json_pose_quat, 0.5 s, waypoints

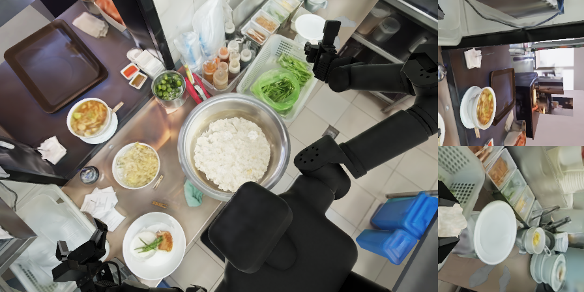R 268 -734 250, 45 -69 -56, -82 -57 4, 33. L 465 338 308, 94 -24 -24, -26 -97 -3, 107. Camera 163 8 1059, 16 -19 -97, -77 -63 0
{"right": {"position": [0.268, -0.734, 0.250], "rotation": [0.232, 0.786, -0.403, 0.408], "gripper": 0.033}, "left": {"position": [0.465, 0.338, 0.308], "rotation": [0.067, 0.779, -0.112, 0.613], "gripper": 0.107}}

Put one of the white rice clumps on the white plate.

{"right": {"position": [0.272, -0.779, 0.252], "rotation": [0.251, 0.754, -0.425, 0.434], "gripper": 0.030}}
